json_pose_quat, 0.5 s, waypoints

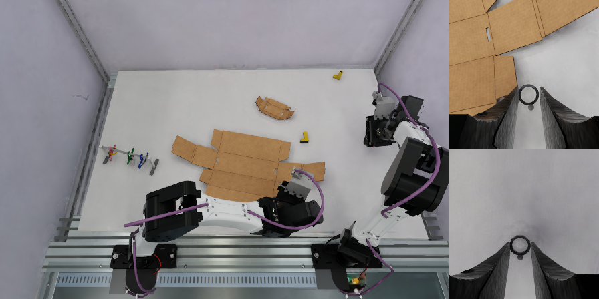R 376 -445 51, 58 6 -81, 9 -100 -1, 23. L 166 -144 69, 78 -33 -53, -42 -91 -6, 23. Camera -167 21 946, 50 4 -87, 0 -100 -4
{"right": {"position": [0.376, -0.445, 0.051], "rotation": [0.017, -0.951, -0.044, -0.304], "gripper": 0.023}, "left": {"position": [0.166, -0.144, 0.069], "rotation": [0.079, 0.850, -0.201, 0.480], "gripper": 0.023}}

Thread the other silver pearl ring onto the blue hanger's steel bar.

{"right": {"position": [0.404, -0.377, 0.107], "rotation": [0.010, -0.959, -0.012, -0.282], "gripper": 0.000}, "left": {"position": [0.217, -0.006, 0.111], "rotation": [-0.047, 0.896, -0.216, 0.385], "gripper": 0.000}}
